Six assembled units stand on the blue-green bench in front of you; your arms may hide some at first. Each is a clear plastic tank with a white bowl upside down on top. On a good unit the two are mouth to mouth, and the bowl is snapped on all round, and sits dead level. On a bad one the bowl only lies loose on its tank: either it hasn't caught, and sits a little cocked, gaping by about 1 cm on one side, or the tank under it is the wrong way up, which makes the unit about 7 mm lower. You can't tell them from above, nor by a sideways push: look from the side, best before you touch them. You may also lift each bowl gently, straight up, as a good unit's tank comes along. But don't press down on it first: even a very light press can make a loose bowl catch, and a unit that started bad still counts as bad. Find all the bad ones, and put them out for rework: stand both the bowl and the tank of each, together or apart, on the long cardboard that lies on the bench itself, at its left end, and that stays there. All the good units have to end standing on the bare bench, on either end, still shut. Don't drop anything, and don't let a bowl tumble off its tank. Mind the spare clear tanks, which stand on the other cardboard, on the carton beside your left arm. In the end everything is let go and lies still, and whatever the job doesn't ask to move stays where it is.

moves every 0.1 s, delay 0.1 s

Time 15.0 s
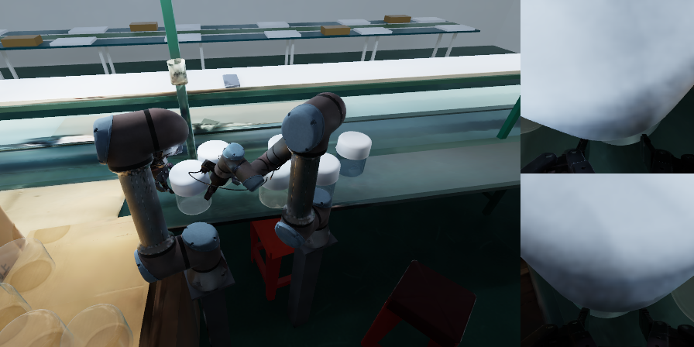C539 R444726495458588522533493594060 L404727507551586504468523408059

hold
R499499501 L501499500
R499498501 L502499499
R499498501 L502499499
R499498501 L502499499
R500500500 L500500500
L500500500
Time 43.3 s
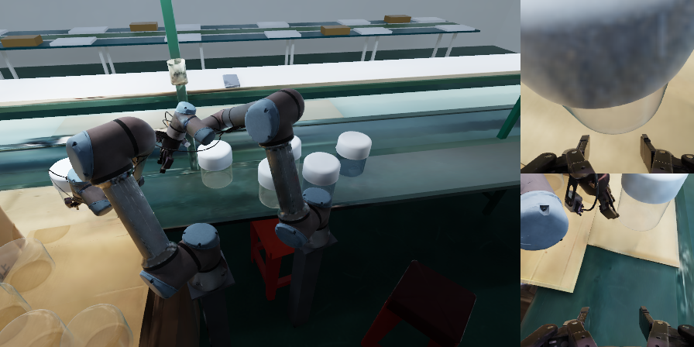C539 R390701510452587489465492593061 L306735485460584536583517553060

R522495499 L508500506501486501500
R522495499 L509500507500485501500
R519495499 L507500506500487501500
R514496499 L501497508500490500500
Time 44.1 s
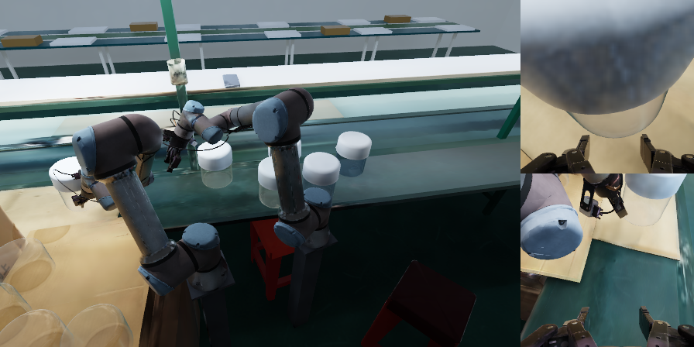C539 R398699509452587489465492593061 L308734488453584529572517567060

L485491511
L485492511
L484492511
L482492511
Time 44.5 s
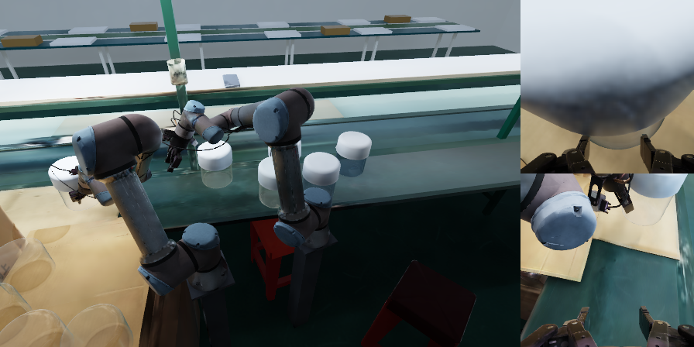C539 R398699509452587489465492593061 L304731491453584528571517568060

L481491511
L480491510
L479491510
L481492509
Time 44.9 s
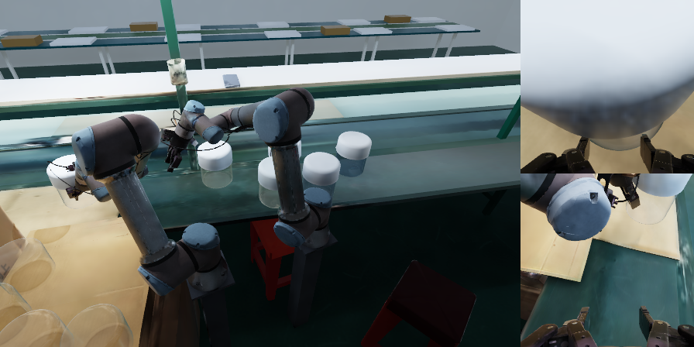C539 R398699510452587489465492593061 L300728494453584529571517568060

L488499505
L496507500
L502514496
L506519494
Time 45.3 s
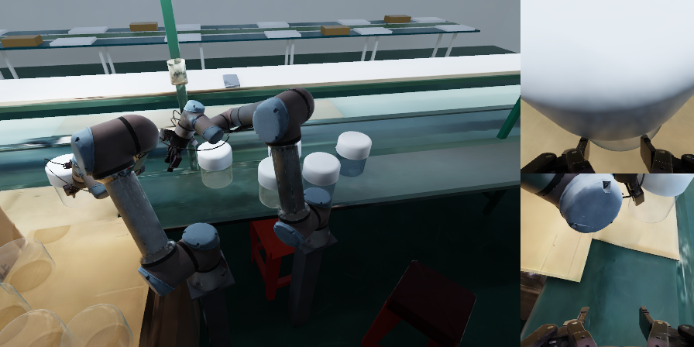C539 R398699510452587489465492593061 L298727496453583529571517568060

L509522492
L509523492
L509521493
L502514497
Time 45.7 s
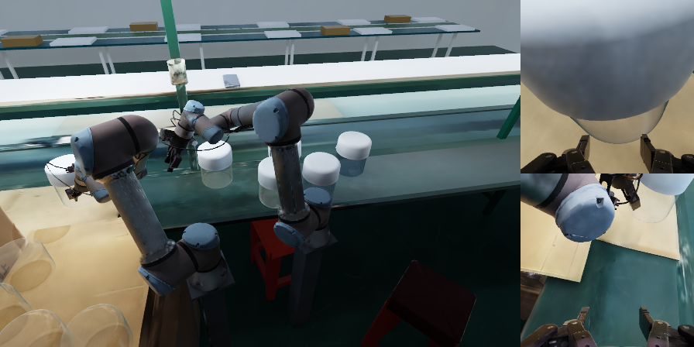C539 R398699510452587489465492593061 L299731495453583529571517568060

L495507502
L489500506
L484495508
L481493510
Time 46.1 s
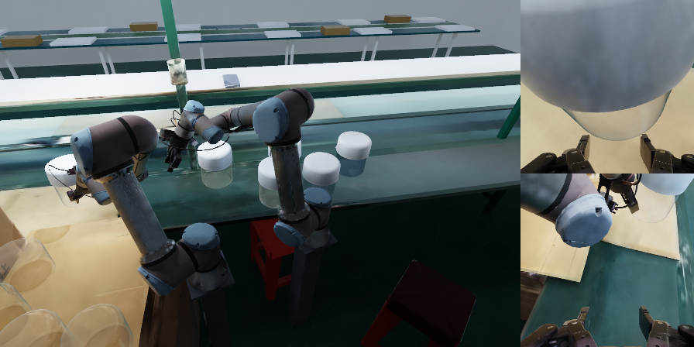C539 R398699510452587489465492593061 L299733495453583529571517568060

L480492510
L482493509
L481493509
L481493509
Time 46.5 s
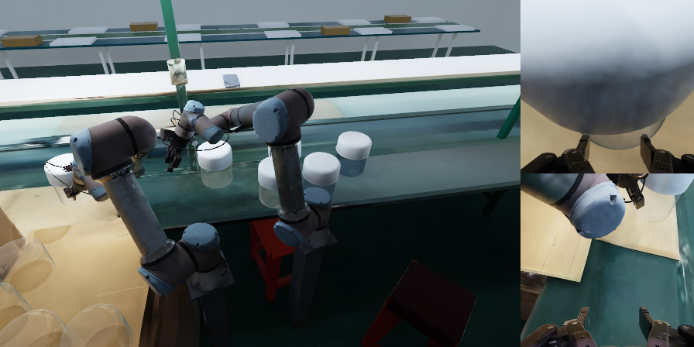C539 R398699510452587489465492593061 L295731498453583529571517568060

L480492509
L480492510
L479491510
L479491510
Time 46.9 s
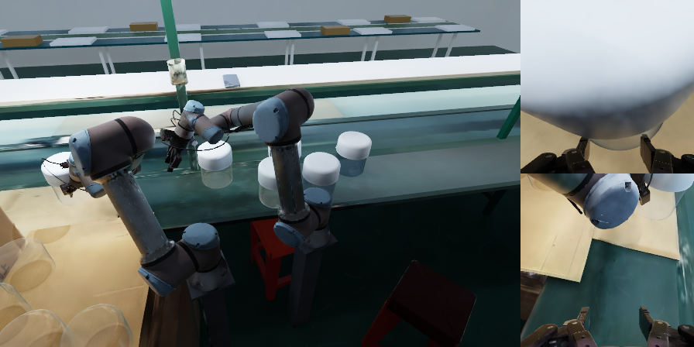C539 R398699510452587489465492593061 L291729500453584529571517568060

L482493508
L490500503
L498506498
L500500500
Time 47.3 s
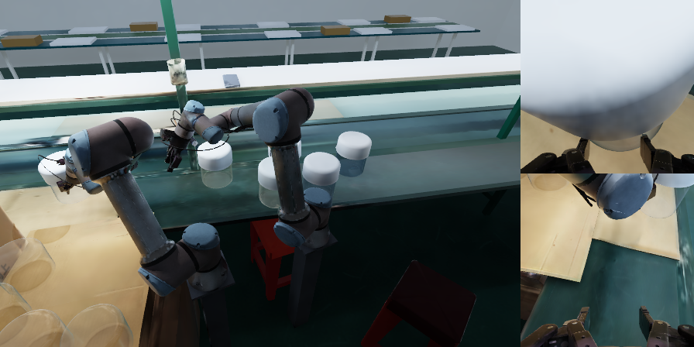C539 R398699510452587489465492593061 L288727502453584529571517568060

L500500500
hold
hold
hold
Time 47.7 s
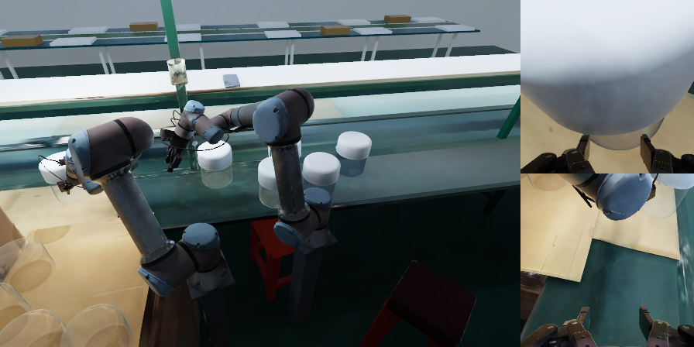C539 R398699510452587489465492593061 L288727502453584528571517568060

hold
hold
hold
hold
hold
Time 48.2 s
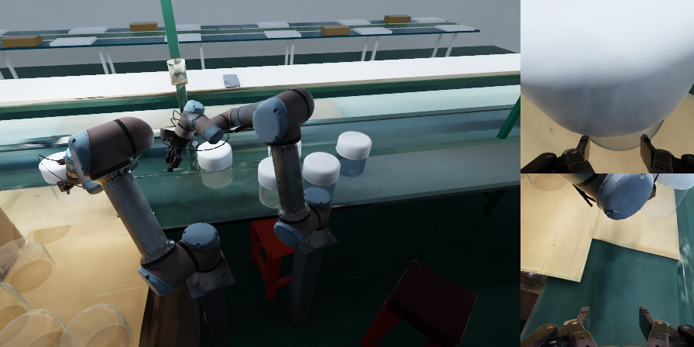C539 R398699510452587489465492593061 L288727502453584528571517568060

hold
hold
hold
hold
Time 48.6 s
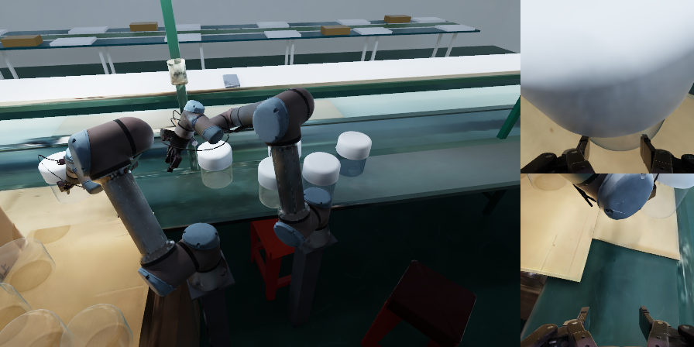C539 R398699510452587489465492593061 L288727502453584528571517568060

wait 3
L505501496
L509500492
L510500491
R504498501 L511494490
R508495502 L512490491
R512493504 L512485491
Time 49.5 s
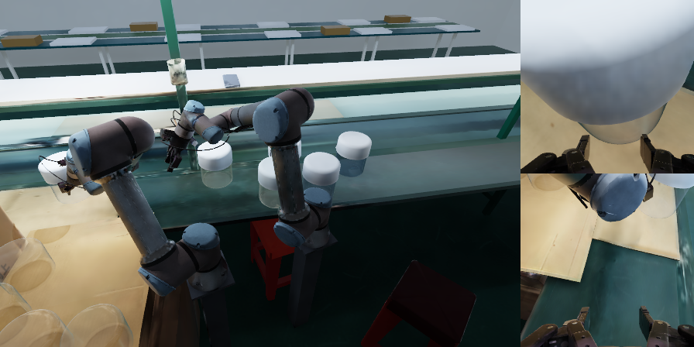C539 R398699510452587489465492593061 L290727501453584528571517568060

R514491505 L512482491
R512492504 L510485493
R513492504 L512485495
R513492504 L514486498
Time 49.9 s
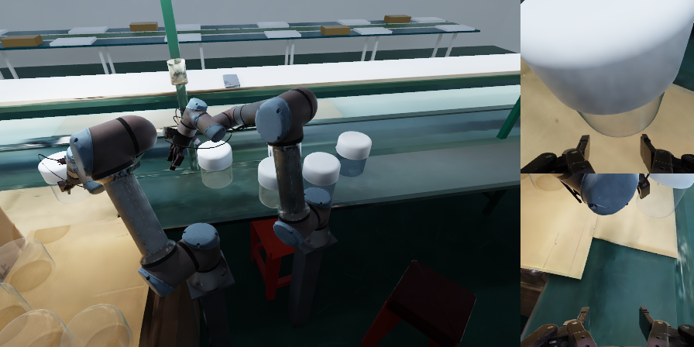C539 R401697511452587489465492593061 L292723498453584528571517568060

R514491504 L516485499
R515490505 L517484500
R516490505 L518483500
R517490505 L518483500
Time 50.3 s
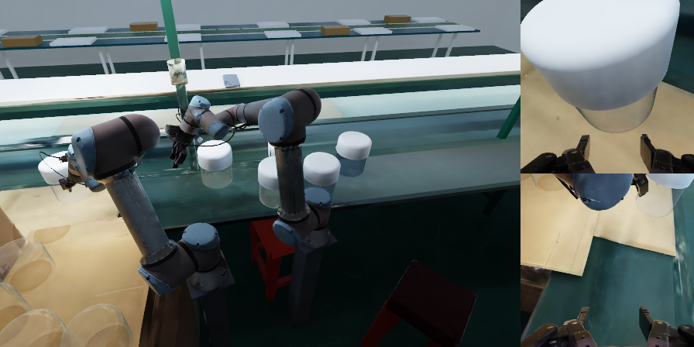C539 R405695511452587489465492593061 L296719498453584528571517568060

R517490505 L519483501
R515491505 L517485501
R515491505 L517486502500502500500
R515491505 L518487504500504499500
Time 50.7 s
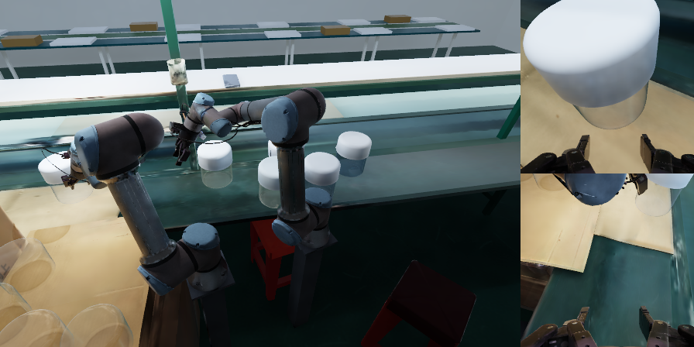C539 R408692513452587489465492593061 L300715498453584528571517568060

R515490505 L519487505500506499500
R516490505499500499500 L520487506500507499500
R516490505 L521487507500508499500
R516490505 L521487507499508499500
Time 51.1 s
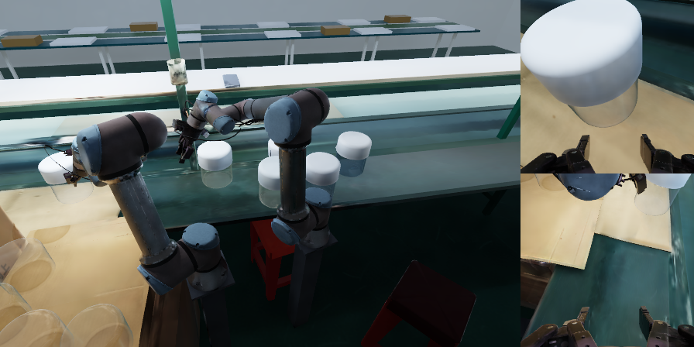C539 R412690514452587489465492593061 L304712499455584530574517565060

R516489505 L522487507499508499500
R516489505 L522487507499508498500
R513491504 L518489506500506499500
R513491504499500499500 L518489506500506499500
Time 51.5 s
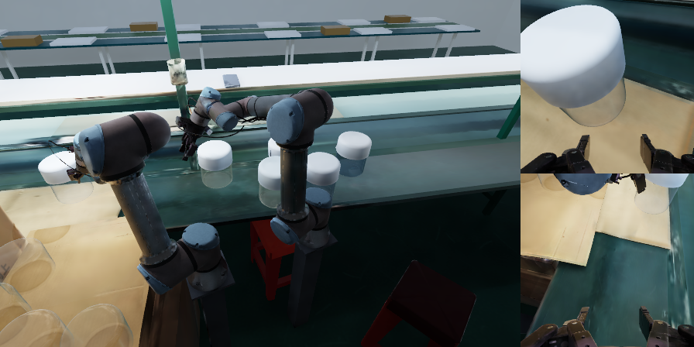C539 R416687515453587488465493593061 L309709500457584533578516560060

R514491504 L518489506500506499500
R515491504 L519489506499507499500
R515489505 L520488507499507498500
R516489505 L521488507499508498500
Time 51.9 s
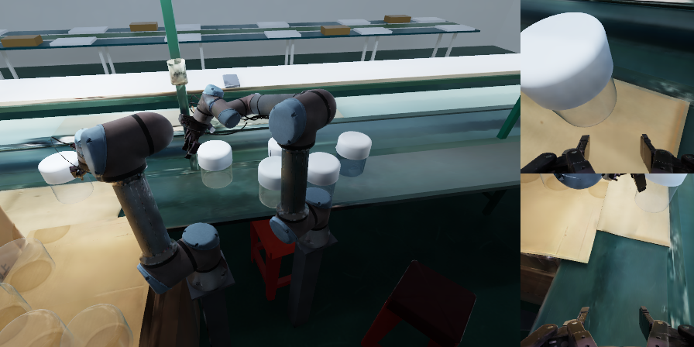C539 R419685516453587488465494593061 L313706502460585535581516556060

R516489506499500499500 L521487507499508498500
R516489506 L522487507500508499500
R516489506 L522487508500508499500
R513490505 L518490506500506499500
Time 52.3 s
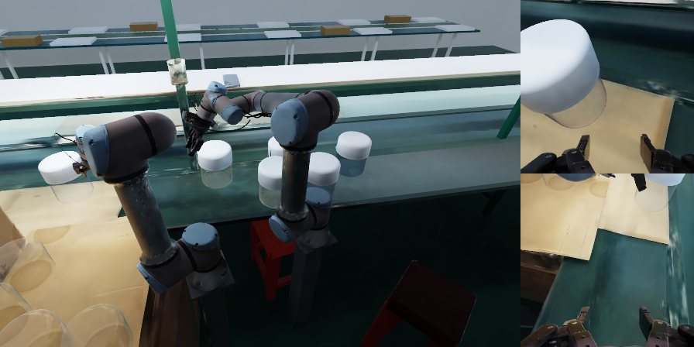C539 R423683517454588487464495593061 L318703503463585537585515551060

R513490504 L518490506500506499500
R513490504500500499500 L518490506499506499500
R514490505 L519489507499507499500
R515489505 L520488507499507499500
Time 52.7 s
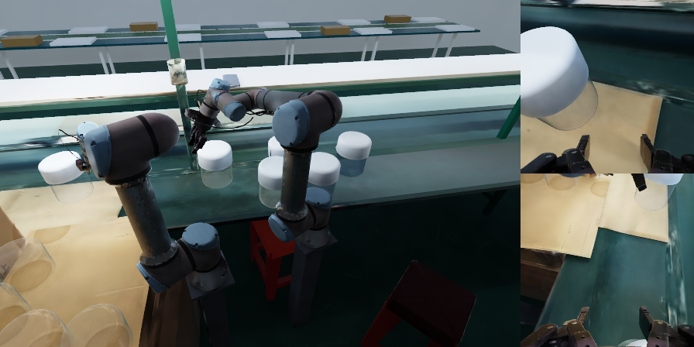C539 R426680518454588487464496593061 L322700505465586539587514547060

R516489506499500499500 L521488507499508499500
R516489506 L522487507500508499500
R516489506 L522487507500508498500
R516489506 L522487507500508498500
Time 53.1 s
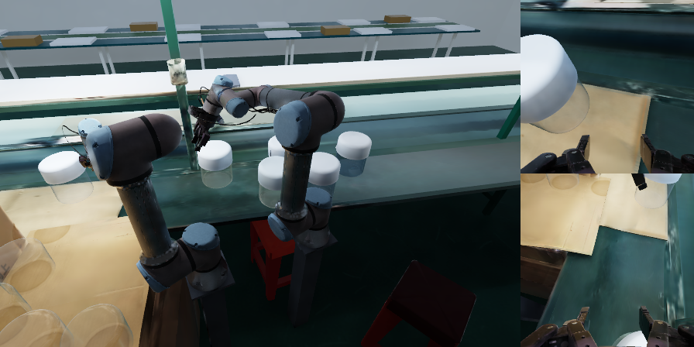C539 R430678519455588486464496593061 L326697506468586540590514541060

R513491504 L518490506500506499500
R513490504499500499500 L518490506499506499500
R513490504 L518489507499506499500
R514489505 L519488507499507499500
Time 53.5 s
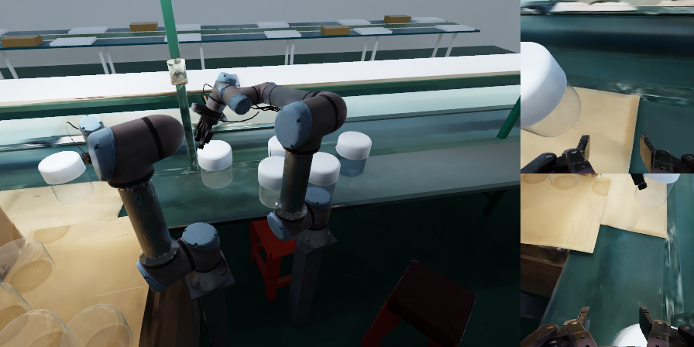C539 R434676520455588486464497593061 L331694508472586542592513536060

R515489505 L520487507500507499500
R516489506 L520486508500508499500
R516489506499500499500 L521486508500508499500
R516489506 L521486508500508499500
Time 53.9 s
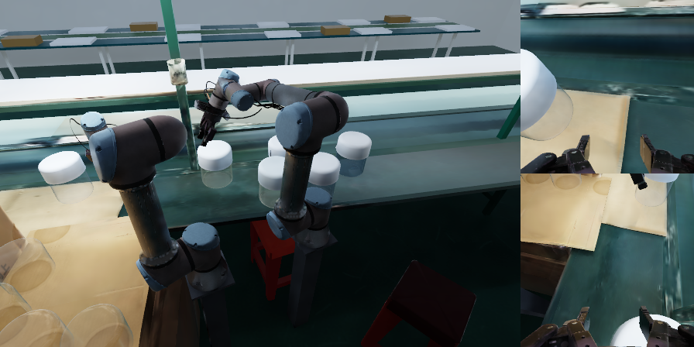C539 R437673521456588485464498593061 L335692509475587543594512531060

R516489506 L521486508500508499500
R513490504 L517488507500506499500
R513490504 L517488507500506499500
R513490504 L518488507500506499500
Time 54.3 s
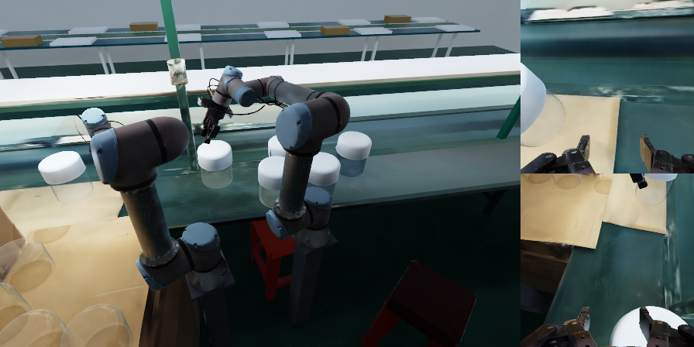C539 R441671522456589484464499593061 L340689511478587544596511525060

R514490505500500499500 L519487507499507499500
R515489505 L520487507499508499500
R516489506 L521486507499508499500
R517489506499500499500 L521486507500508499500
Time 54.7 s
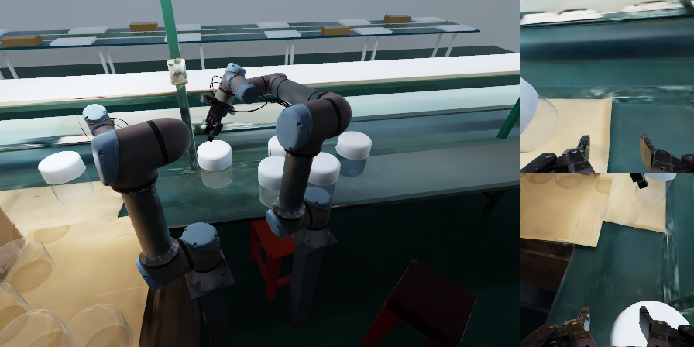C539 R444668523457589484464499593061 L344686512481588545597511520060

R517489506 L521486508500508499500
R517489506 L521486508500508499500
R513491505 L517488507500506499500
R513490504 L517488506500506499500
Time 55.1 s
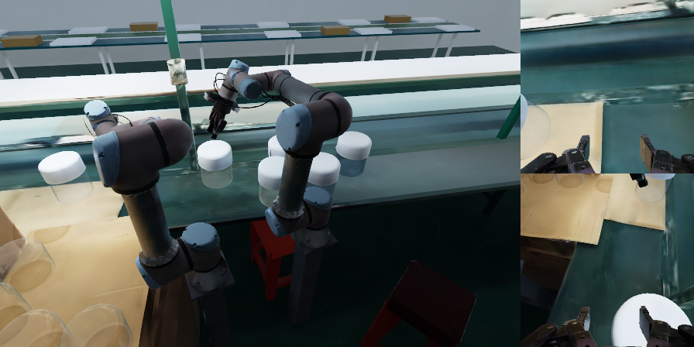C539 R448666524457589484464500593061 L349683514485588546599510514060

R513490504499500499500 L518488506500506499500
R514490505 L519487507500507499500
R515489505 L520487507500507499500
R516489506 L521486508499508499500
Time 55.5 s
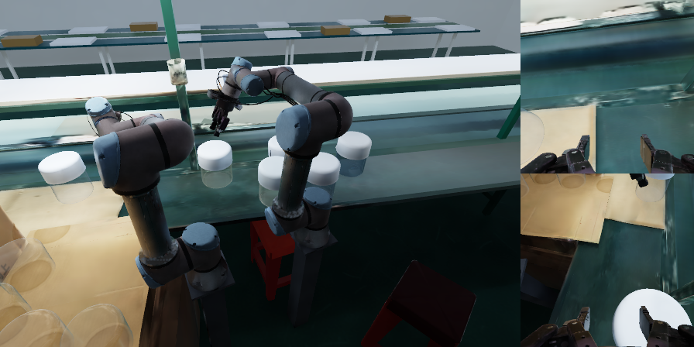C539 R451664525458589483464501593061 L353680515488588546599509509060

R516489506 L521486508499508499500
R516489506500500499500 L521486508499508498500
R516489505 L521486507500508498500
R514491504 L517488506500506499500
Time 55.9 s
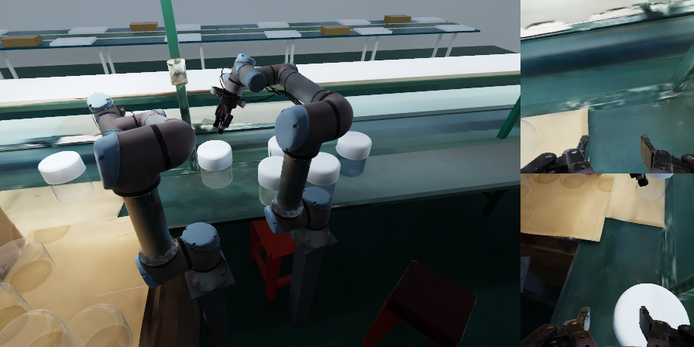C539 R455661526458589483464502593061 L358677517492588546600508502060

R514491504499500499500 L517488506500506499500
R514490505 L518488506500506499500
R515490505 L519487507500507499500
R515489506 L520486507500507499500
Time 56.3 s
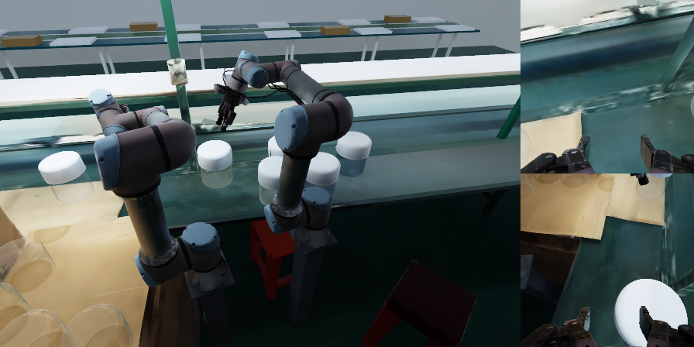C539 R458659527459589482464502593061 L362674518495588546600507497060

R516489506500500499500 L521486507500508499500
R516489506 L521486507500508499500
R517489505499500498500 L521486507500508499500
R517489505 L521486507499508499500
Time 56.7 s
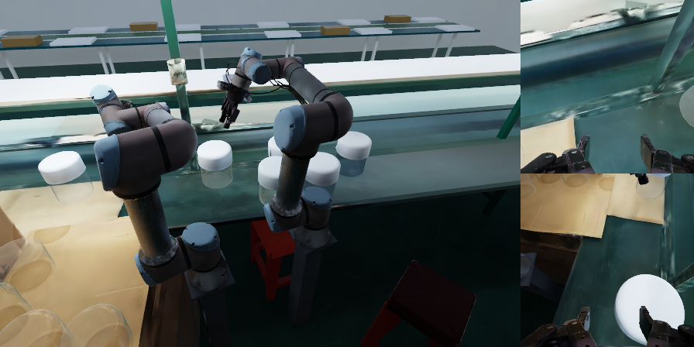C539 R462656529459590482464503593061 L367671520499589547599506491060

R514491504 L518488506499506499500
R513491505 L518488506499506499500
R514491505 L518488506500506499500
R515490505 L519487507500507499500
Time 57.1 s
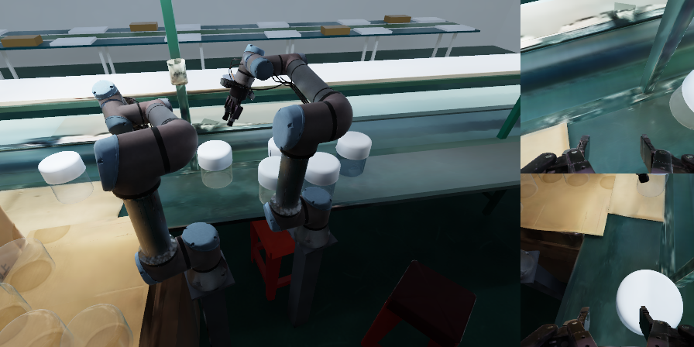C539 R466654529460590481464504593061 L371668521502589546599505486060

R516489505 L520487507500508499500
R516489505 L521486507500508499500
R516489505499500499500 L521486507500508499500
R516489506 L521486507500508499500
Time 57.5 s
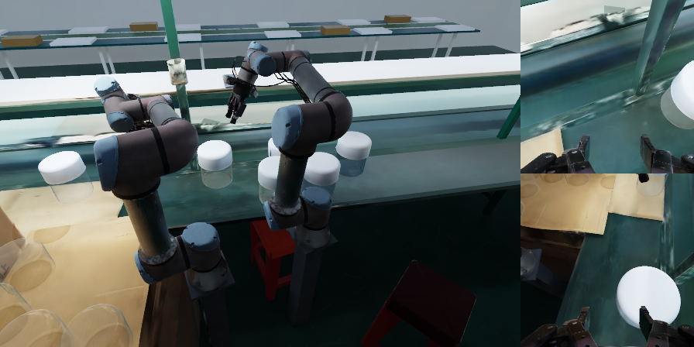C539 R469652531461590481464504593061 L376666522506589546598504480060

R516489506 L521486507500508499500
R513491505 L518488506500506499500
R513492505 L518488506500506499500
R514491505 L518488506500506499500
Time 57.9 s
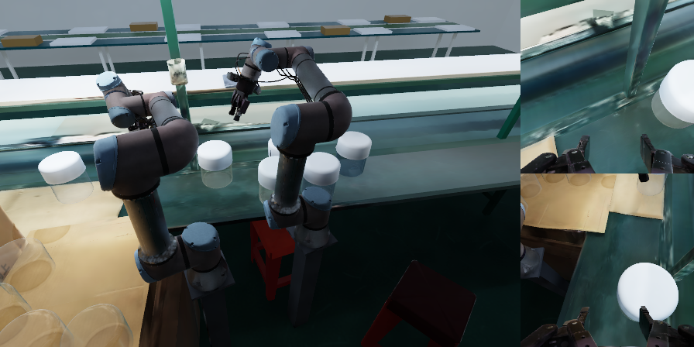C539 R473649532461590480464505593061 L380662524509589545597503474060

R515491505499500499500 L519487506499507499500
R516490506 L520487507499507499500
R516490506 L521486507499508499500
R516490506 L521486507500508499500
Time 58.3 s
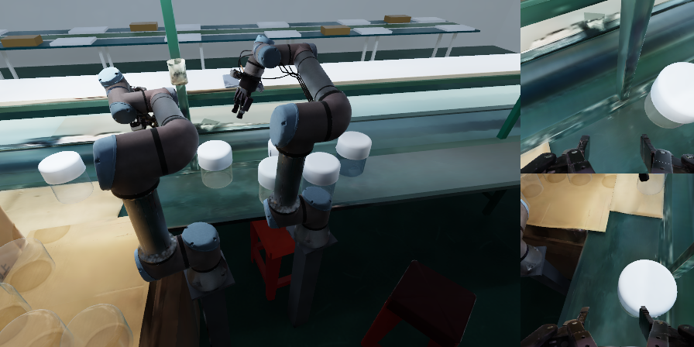C539 R476647533461590480464506593061 L385660525512589544595502469060

R516490506499500498500 L521486507500508498500
R517490506 L521486507500508498500
R514492505 L518488506500506499500
R514492505 L518489506500506499500
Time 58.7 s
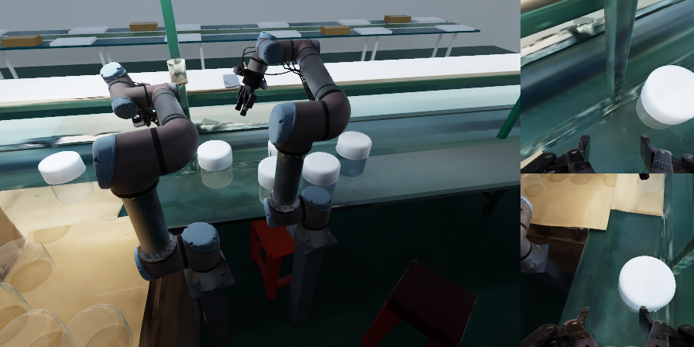C539 R480644534462590479464507593061 L389656527516589543593501463060

R514491505 L518489506500506499500
R515491505 L519488506500507499500
R515490506 L520487507499507499500
R516490506499500499500 L521487507499508499500
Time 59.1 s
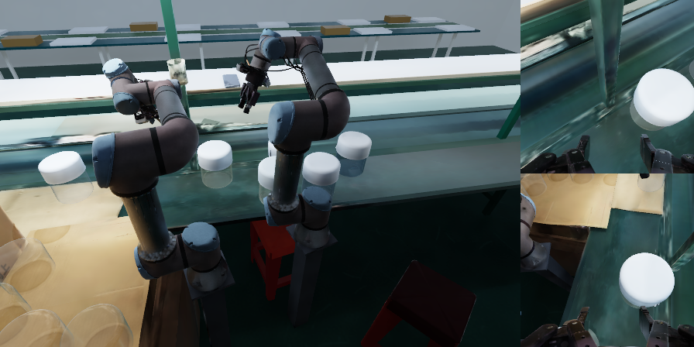C539 R484642535463590479464507593061 L394654528519589542591500459060

R516490506 L521487507499508499500
R516490506 L521488507499508499500
R516495507 L522492506500507499500
R515500509 L523497506500506499500
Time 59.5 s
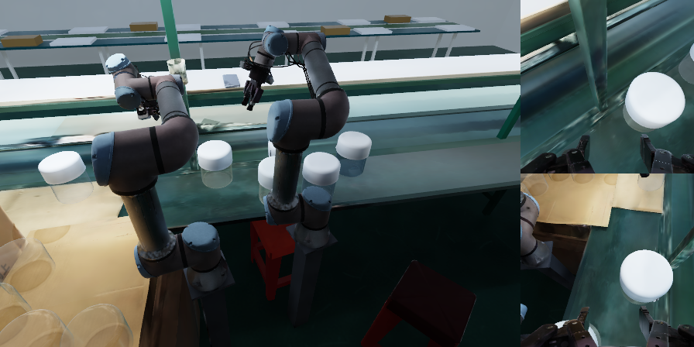C539 R487639536463591478464508593061 L398651530522589540588499453060

R515504510499500499500 L523502505500505499500
R515507511 L524504504500505499500
R515509511 L524506503500505499500
R514510512 L525507504500505499500
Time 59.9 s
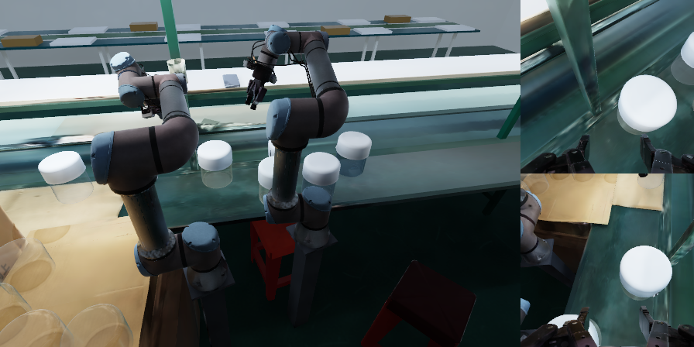C539 R491640538464591478464508593061 L404650531525589539586499449060

R514511511 L525508504500504499500
R514511512 L525508504500504499500
R512509510 L520507503499503499500
R512509510 L520506503499503499500
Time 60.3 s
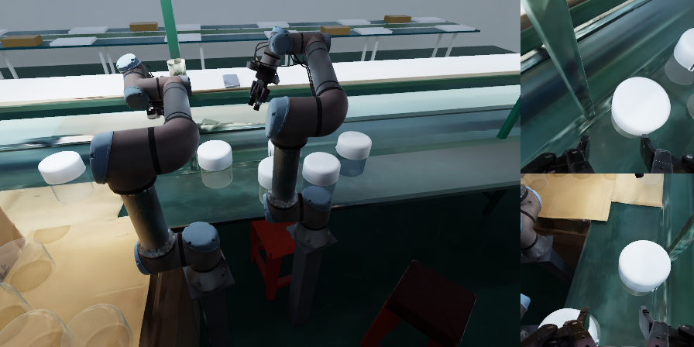C539 R494642540464591478464509593061 L409652532527588538584498446060

R512509510499500499500 L520506503499504499500
R513510510 L522507503500504499500
R513511511 L523507503500504499500
R514511511 L524508503500504500500
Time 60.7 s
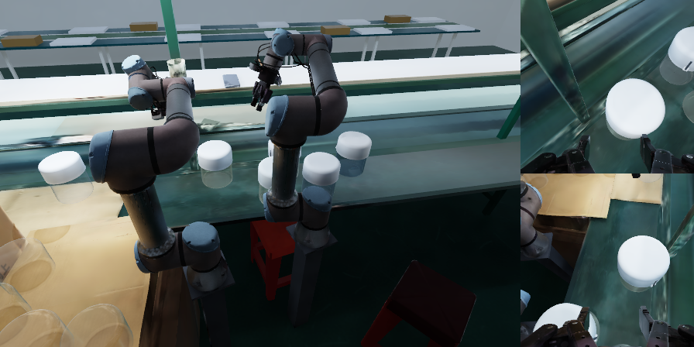C539 R497644542464591478465509593061 L414654533528589537583497444060

R514512511 L525508503500504500500
R514512511 L525508503500504500500
R514512511 L524508503500504500500
R512509509 L520507503500504499500
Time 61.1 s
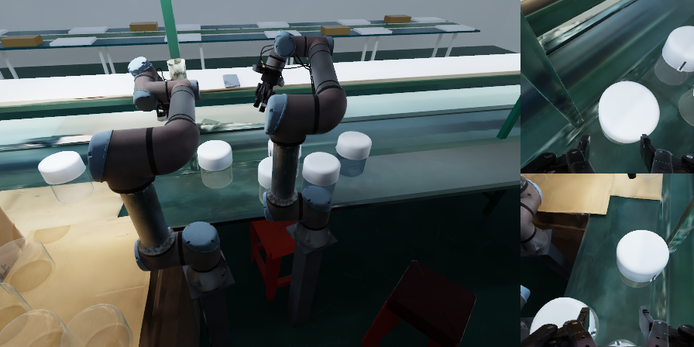C539 R500646545465591477465509593061 L420655533530588536581497441060

R512509509499500499500 L520507503500504499500
R512510509 L520507503500504499500
R513511509 L522507503500504499500
R514512510 L523507503500504499500
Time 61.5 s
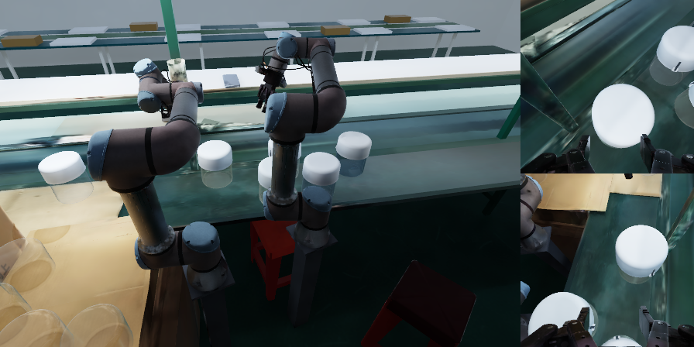C539 R503648547465591477465510593061 L424657534531588535579497438060

R515512510 L524508503500504499500
R515512510 L524508503499504499500
R515512510 L524508504499504499500
R515512510 L524508504499504500500
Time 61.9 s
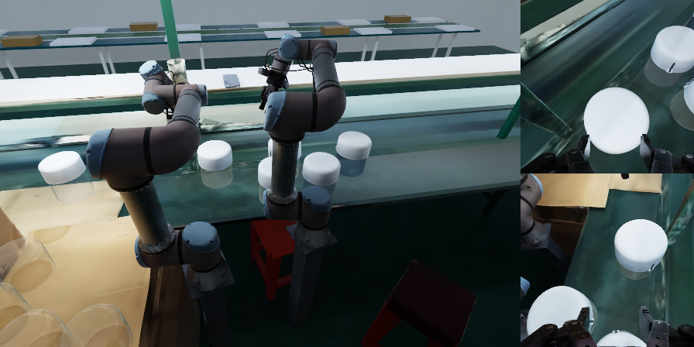C539 R506651549465591477465510593061 L430659535533588534577496436060

R512510508499500499500 L520507503500503500500
R512510508 L520508503500503500500
R512510508 L520508503500504500500
R513511508 L521508503500504499500
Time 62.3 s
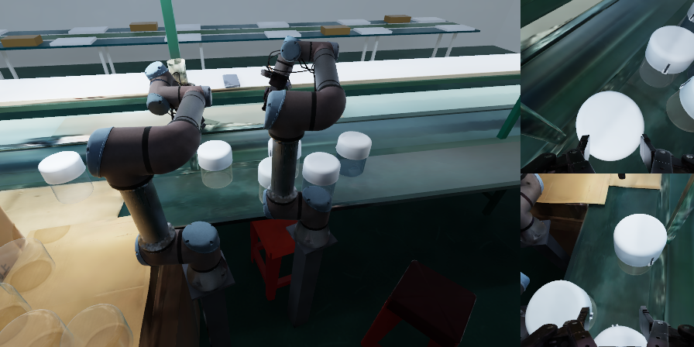C539 R510653551466591476465511593061 L435660536534588533575496434060

R514512509 L523508503500504499500
R515512509 L524509504499504499500
R515513509 L524509504499504499500
R515513509 L524510504499504499500
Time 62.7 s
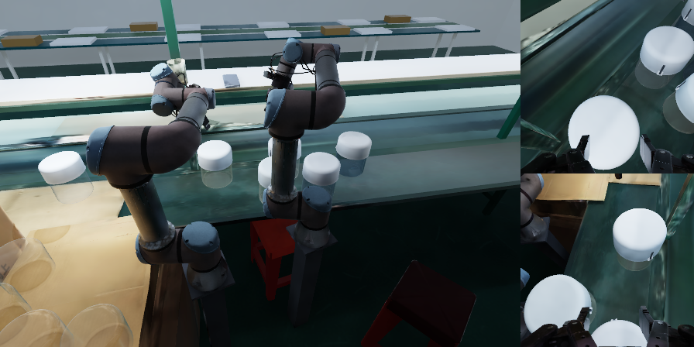C539 R513655553466591476465511593061 L440662536536588532573495431060

R515513509499500499500 L524510504499504499500
R512511507 L520508503500504500500
R513511507 L520508503500504500500
R513511507 L520508503500504500500
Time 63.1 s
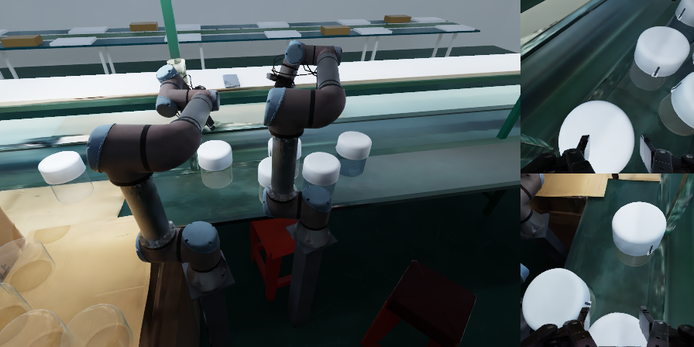C539 R516658555466591476465512593061 L445664537537588530570495429060

R514511507 L522509504500504499500
R514512507 L523510504499504499500
R515513507 L523510504499504499500
R515513508 L524510504499504499500
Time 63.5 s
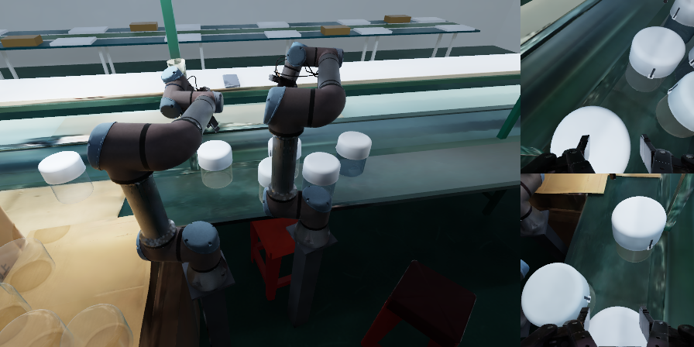C539 R519660556467591476465512593061 L450666538539588529568495427060

R515513508499500499500 L524510504499504499500
R515513508 L524510504500504499500
R512511506 L520508503500503500500
R513511506 L520508503500503500500
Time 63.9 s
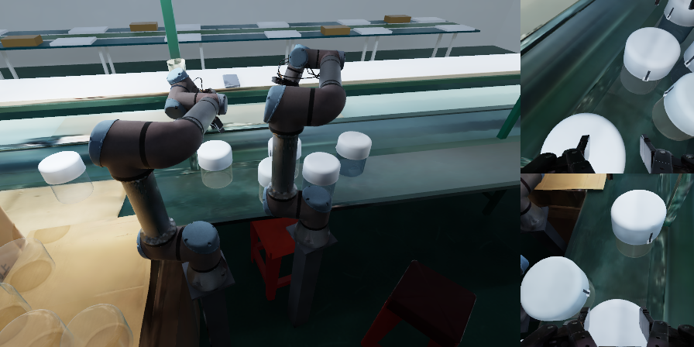C539 R522663558467591475465512593061 L456668539540587528565494425060

R513511506 L520509503500504500500
R514512506 L521510504499504500500
R515513507 L522510504499504499500
R515513507 L523510504499504499500
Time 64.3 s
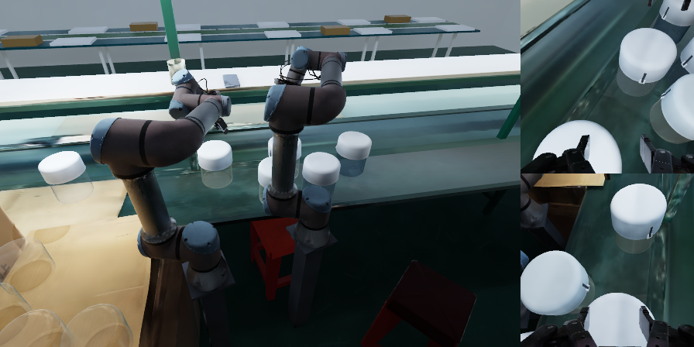C539 R525665559467591475465513593061 L460669540541587526563494423060

R515513507499499499500 L524510504499504499500
R515513507 L524510504500504499500
R515513507 L524510504500504499500
R513511506 L520509503500504499500
